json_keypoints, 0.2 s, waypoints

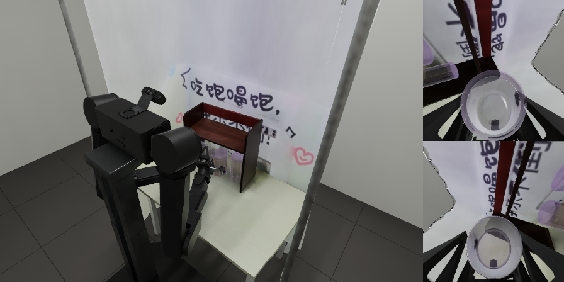R 362 -24 283, 84 42 34, 38 -1 -93, 90. L 367 22 280, 84 -43 34, -37 0 93, 79. Camera -409 -674 1050, 64 52 -56, 63 -77 0
{"right": {"points": [261.2, -74.3, 242.7, 341.7, -23.6, 334.2, 383.2, -24.9, 232.6]}, "left": {"points": [266.4, 74.1, 239.9, 348.2, 22.0, 326.0, 385.1, 21.9, 234.6]}}

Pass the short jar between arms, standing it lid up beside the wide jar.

{"right": {"points": [246.2, -81.0, 237.3, 326.4, -30.3, 329.4, 368.4, -31.6, 226.5]}, "left": {"points": [266.4, 74.1, 239.9, 355.8, 22.0, 307.1, 377.4, 21.9, 253.6]}}
